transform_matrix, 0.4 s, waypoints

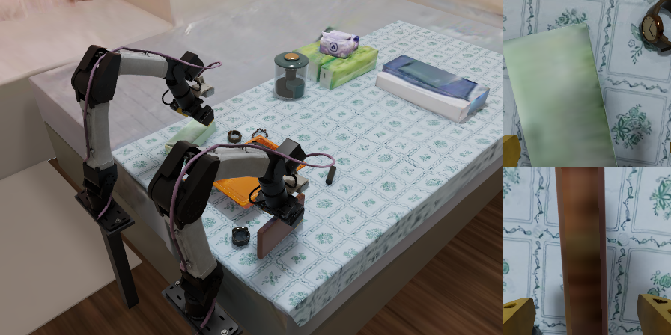R 296 -200 85, 30 3 -95, 13 -99 1, 62. L 398 295 102, 38 4 -92, 14 -99 2, 90. Camera -325 -769 943, 52 57 -64, 74 -67 0
right matrix: 0.946 0.126 0.298 0.296 0.124 -0.992 0.027 -0.200 0.299 0.011 -0.954 0.085; gripper: 0.062
left matrix: 0.914 0.144 0.378 0.398 0.140 -0.989 0.039 0.295 0.380 0.017 -0.925 0.102; gripper: 0.090

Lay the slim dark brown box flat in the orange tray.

right matrix: 0.942 0.131 0.309 0.295 0.125 -0.991 0.039 -0.200 0.311 0.002 -0.950 0.090; gripper: 0.063
left matrix: 0.866 0.298 0.401 0.385 0.269 -0.955 0.128 0.312 0.421 -0.003 -0.907 0.112; gripper: 0.094
